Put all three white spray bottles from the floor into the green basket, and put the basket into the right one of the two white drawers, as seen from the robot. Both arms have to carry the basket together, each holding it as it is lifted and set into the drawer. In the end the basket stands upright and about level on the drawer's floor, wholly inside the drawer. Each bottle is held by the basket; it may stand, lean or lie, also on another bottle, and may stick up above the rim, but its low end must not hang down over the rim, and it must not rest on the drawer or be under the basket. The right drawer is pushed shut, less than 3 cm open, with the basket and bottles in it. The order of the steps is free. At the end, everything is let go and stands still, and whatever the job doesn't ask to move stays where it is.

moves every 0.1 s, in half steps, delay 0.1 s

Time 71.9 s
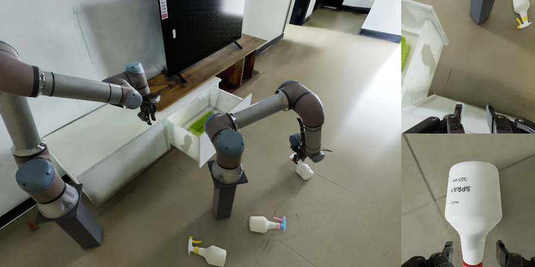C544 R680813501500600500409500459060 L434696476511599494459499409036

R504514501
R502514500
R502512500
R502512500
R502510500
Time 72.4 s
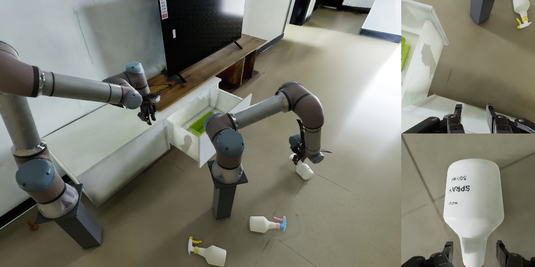C544 R680816501500600500409500460060 L434696476511599494459499409036

R502510500
R502508500
R502508500
R502508500
R502508500
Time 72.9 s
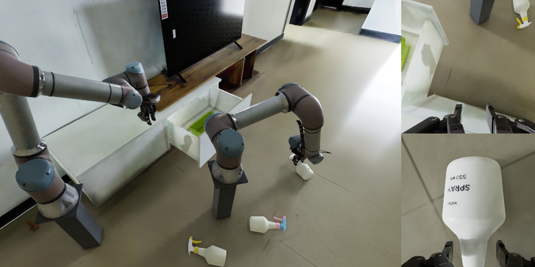C544 R680817501500600500408500460060 L434696476511599494459499409036

R502508500
R504508501
R504508501
R504508501
R502506500
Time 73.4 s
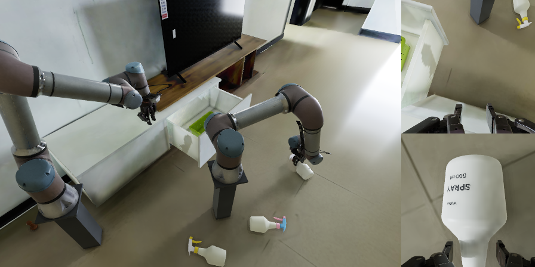C544 R680819501500600500408500460060 L434696476511599494459499409036

R502504500
hold
hold
hold
hold
R502500500500500500460
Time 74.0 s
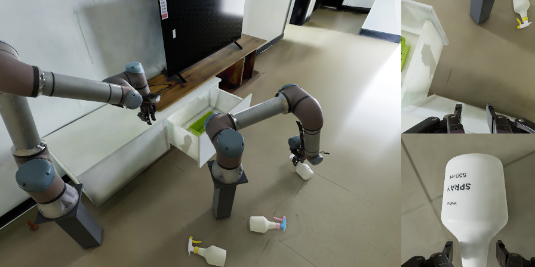C544 R680819501500600500408500460060 L434696476511599494459499409036

R502500500500500500460
R500500500500500500460
hold
R498500498500500500460
R498500498500500500463
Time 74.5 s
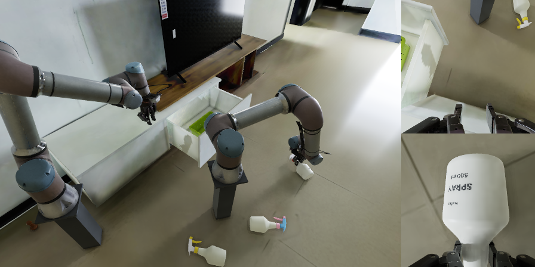C544 R680819501500600500408500460033 L434696476511599494459499409036

R498500498500500500471
R498500498500500500471
R498500498500500500471
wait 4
R500488500
R500476500
R502464500
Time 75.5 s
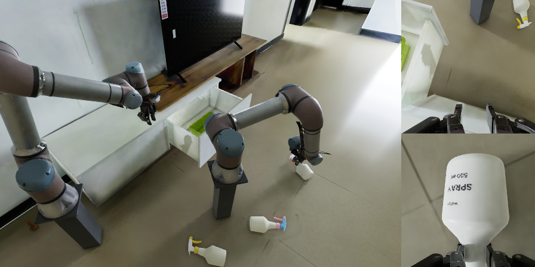C544 R680819501500600500408500460029 L434696476511599494459499409036

R504452503
R504450503
R504460503
R504470503
R504482503
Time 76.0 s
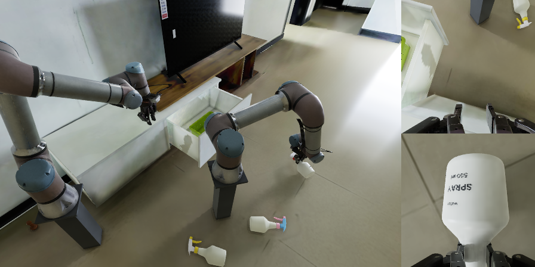C544 R680814501500600500408500460029 L434696476511599494459499409036

R502488502
R502492502
R502494502
R504494503
R504496503
R504496503
R504496503
R504496503
R504496503
R502496502
hold
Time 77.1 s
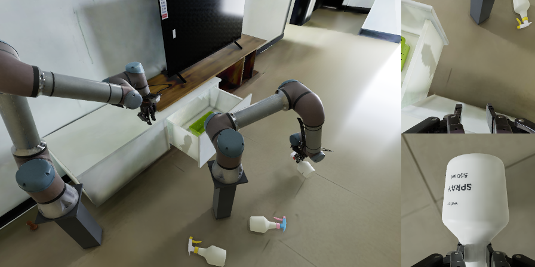C544 R680812501500600500408500460029 L434696476511599494459499409036

hold
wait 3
R496490511500496500490
R490458545500484502490
R474406597500466502490
R447344659501446504490
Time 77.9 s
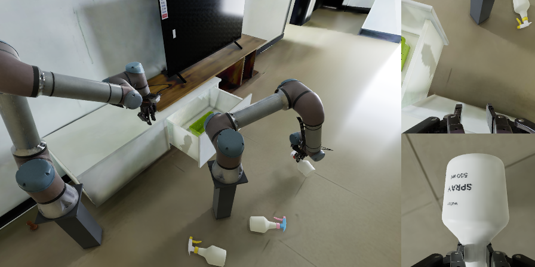C544 R680810503500600500409500458029 L434696476511599494459499409036

R452360642501452504490
R418312684501436506490
R430354640501450504490
R388300681501432506490
R408342640501446504490
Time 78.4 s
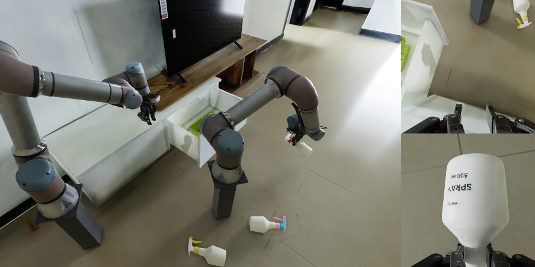C544 R671787526498600501424499435029 L434696476511599494459499409036

R352280678501428506490
R380326637501444504490
R315266666501424506490
R352316623501440504490
R384362589499454504490
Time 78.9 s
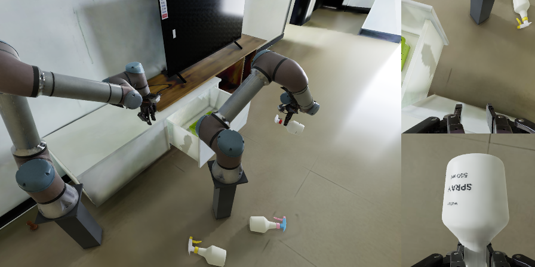C544 R652758549495600500450497413029 L434696476511599494459499409036

R329314603501438504490
R362356577499452504490
R283284597501430506490
R324328572501444504490
R262278571501428506490
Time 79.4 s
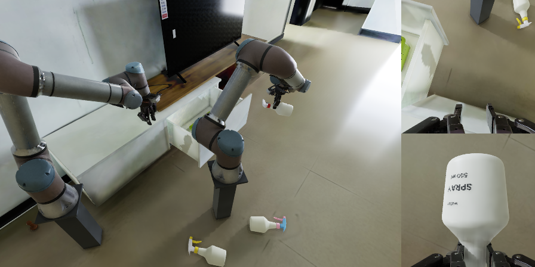C544 R629733564493600498478496403029 L434696476511599494459499409036

R313330547501444506490
R264294534499432506490
R320344520499448506490
R286320506499438506490
R340366499501454504490
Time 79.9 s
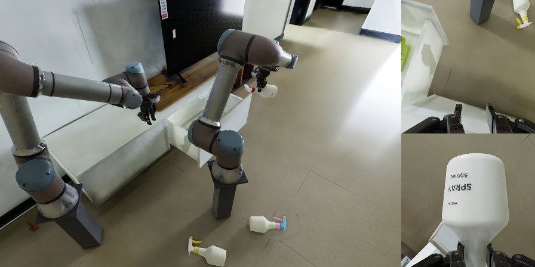C544 R597704572491599495510496401029 L434696476511599494459499409036

R321354488501448504490
R329362479501452504490
R352384475499458504490
R392418480499470504490
R433450486500482502490
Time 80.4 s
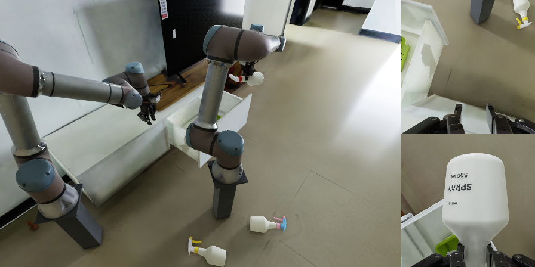C544 R572683570490599493535497406029 L434696476511599494459499409036

R465474492500490502490
R484486497
R492494499
R496496499
hold
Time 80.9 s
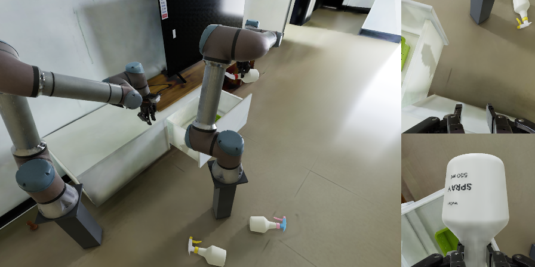C544 R566678569490599492541497409029 L434696476511599494459499409036

hold
R493512503500498500490
R474550508500492500490
R448606509500482502490
R411674506499472504490
R375732492499462504490
R392696489499468504490
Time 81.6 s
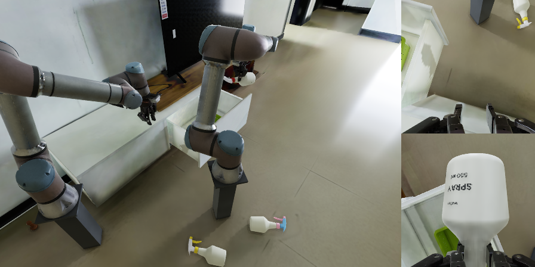C544 R560689570490599492547498411029 L434696476511599494459499409036

R372722469499464504490
R354736443499460504490
R381692448499468504490
R365704425499462504490
R361702406499462506490
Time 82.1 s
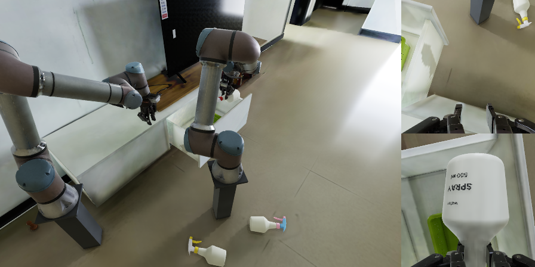C544 R541721565490599490562499422029 L434696476511599494459499409036

R389658419499470504490
R391652407499470504490
R403630407499472504490
R421606419499476504490
R444574441500484502490
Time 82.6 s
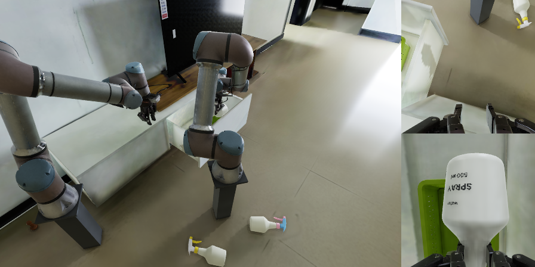C544 R523745553489599488575500433029 L434696476511599494459499409036

R466546461500490502490
R482526478
R492514488
R497510493
R499506496
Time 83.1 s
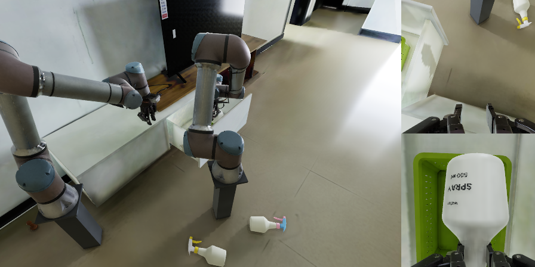C544 R518752547489599488578501438029 L434696476511599494459499409036

R498506498
hold
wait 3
R500514502
R500524502500504500490
R499534504
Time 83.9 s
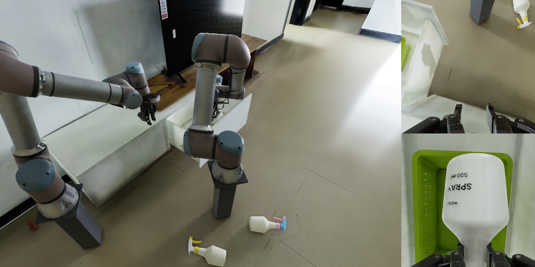C544 R518753546489599487578501438029 L434696476511599494459499409036

R499540506500506500490
R499544506
R499546506
R499546504
R499546504500504500490
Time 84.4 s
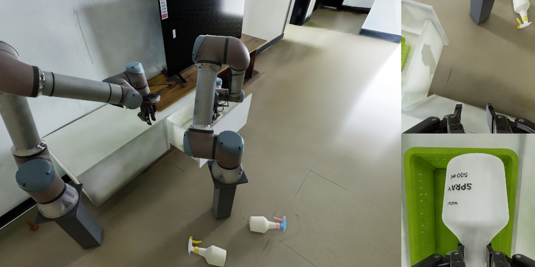C544 R518759547489599488577501436029 L434696476511599494459499409036

R500546502
R500546502
R500548502
R500546502
R500544502
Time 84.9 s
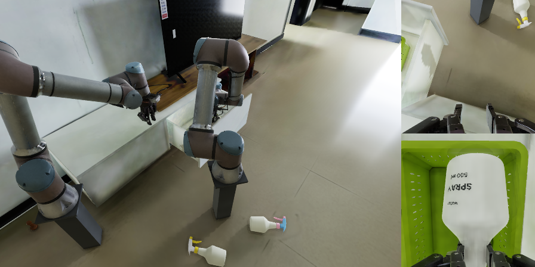C544 R517766547488599488576501435029 L434696476511599494459499409036

R502542502
R502536502
R502530502
R502524500
R502518500
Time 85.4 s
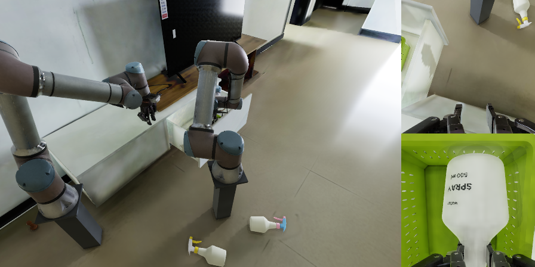C544 R517772547488599488576501435029 L434696476511599494459499409036

R502512500500500500518
R502506502500500500518
R502504502500500500518
R502502500500500500518
R500500500500500500517
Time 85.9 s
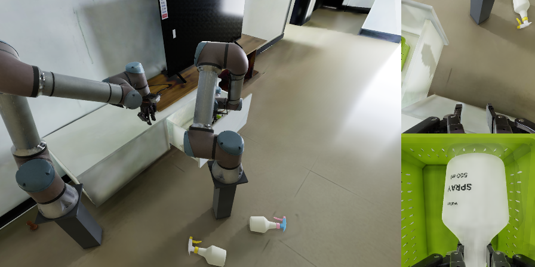C544 R517774547488599488576501435037 L434696476511599494459499409036

hold
hold
hold
hold
hold
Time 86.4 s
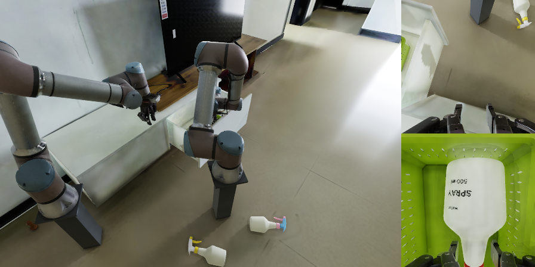C544 R517774547488599488576501435047 L434696476511599494459499409036

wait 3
R502488502
R502476502
R502464500
R500458500
R500454500
R500454500
R500464500
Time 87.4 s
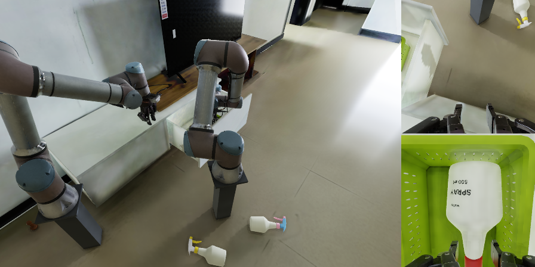C544 R517769547488599488576501435047 L434696476511599494459499409036

R500476500
R500486500
R500492500
hold
hold
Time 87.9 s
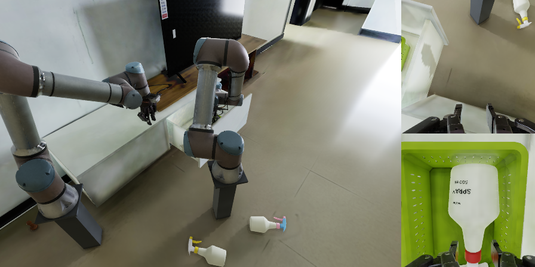C544 R517766547488599488576501435047 L434696476511599494459499409036

hold
hold
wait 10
R504486501
R514446499
R528388491500502498500
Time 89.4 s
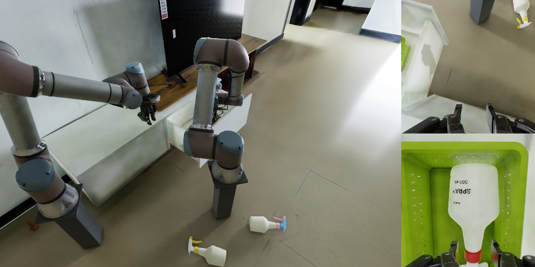C544 R517765547488599487576501435047 L434696476511599494459499409036

R544324480500504498500
R554272461500508498500
R558240437500508498500
R545292443500508498500
R542294426500506498500
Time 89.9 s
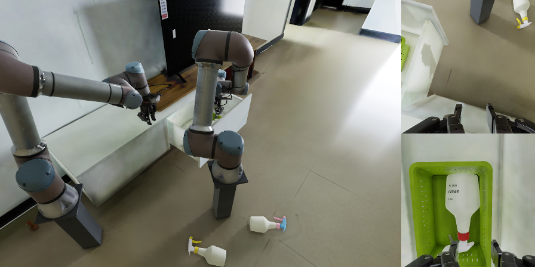C544 R523739544489599488574500433047 L434696476511599494459499409036

R535308417500506498500
R530324412500506498500
R523356421
R515402442
R509442463
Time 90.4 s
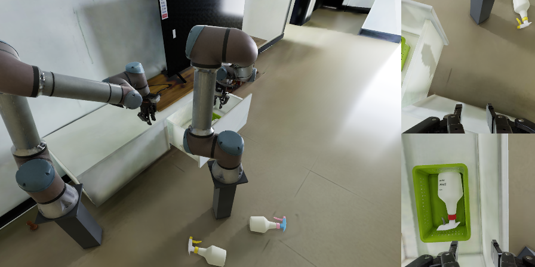C544 R528712533489599488572500431047 L434696476511599494459499409036

R504470480
R502486490
R501494496
hold
hold
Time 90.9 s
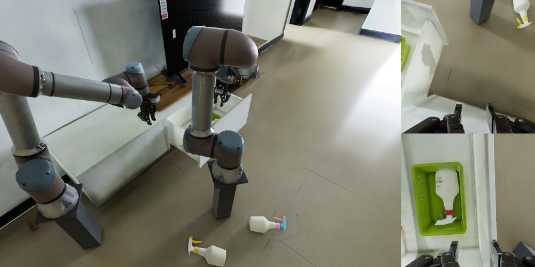C544 R529706529489599489572500430047 L434696476511599494459499409036

hold
hold
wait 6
R511504496500504500500
R539520489500518500500
R580546474500536498500
